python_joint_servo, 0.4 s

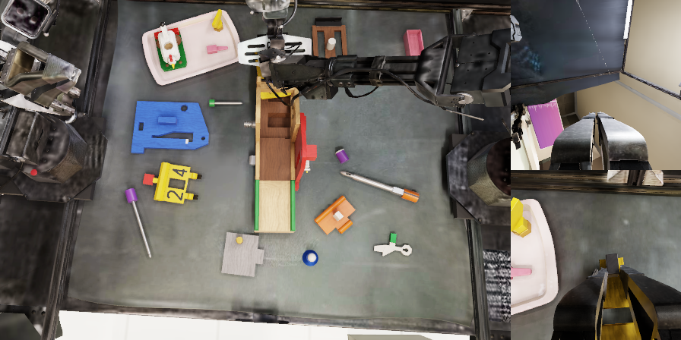R joints -14 37 -7 -58 55 102, 284 22 62, 73 9 -67, 11 -99 -2, 9. L joints -5 -65 56 5 -20 -95, -35 230 486, -12 -87 48, 4 48 88, 0. Camera -225 26 863, 25 2 -97, 5 -100 0
right.servo_j([-0.249, 0.643, -0.127, -1.012, 0.955, 1.780])
right.gripper.move(0.009)
left.servo_j([-0.083, -1.131, 0.979, 0.086, -0.350, -1.654])
left.gripper.move(0.000)

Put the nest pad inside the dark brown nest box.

right.servo_j([-0.248, 0.661, -0.145, -1.006, 0.961, 1.779])
right.gripper.move(0.006)
